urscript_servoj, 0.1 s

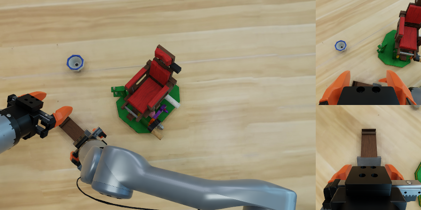R joints 70 144 -118 36 -13 23, 275 182 35, 37 36 -86, 69 -72 0, 69. L joints -34 83 -64 30 2 -1, 323 193 230, 55 -36 -76, -55 -83 -1, 55. Camera 138 1 756, 30 -2 -95, -8 -100 0
servoj([1.2181, 2.5076, -2.0569, 0.6253, -0.2300, 0.3962]) # right
rq_move(61) # right
servoj([-0.5979, 1.4404, -1.1203, 0.5300, 0.0315, -0.0108]) # left
rq_move(99) # left

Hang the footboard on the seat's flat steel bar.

servoj([1.2139, 2.5136, -2.0564, 0.6221, -0.2279, 0.3921]) # right
rq_move(59) # right
rq_move(96) # left
